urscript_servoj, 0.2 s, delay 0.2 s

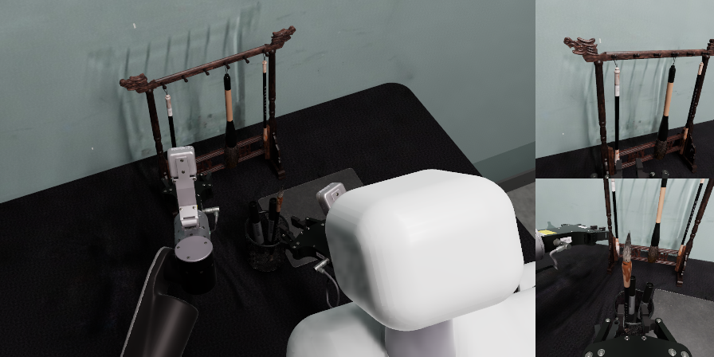R joints 21 43 -65 -129 51 15 -54, 413 -33 183, 89 34 -30, 36 -93 -1, 21. L joints -20 31 35 -106 -44 24 32, 579 110 208, 95 -21 -24, -21 -98 0, 19. Camera -249 264 1179, 60 -23 -76, -36 -93 -1
servoj([0.3716, 0.7444, -1.1414, -2.2468, 0.8916, 0.2594, -0.9345]) # right
rq_move(177) # right
servoj([-0.3452, 0.5326, 0.6093, -1.8521, -0.7742, 0.4274, 0.5533]) # left
rq_move(185) # left

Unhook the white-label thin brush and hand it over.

servoj([0.3389, 0.8417, -1.1267, -2.3048, 0.8977, 0.2213, -0.9123]) # right
rq_move(176) # right
servoj([-0.4480, 0.3985, 0.6188, -1.7566, -0.7576, 0.4956, 0.6816]) # left
rq_move(189) # left
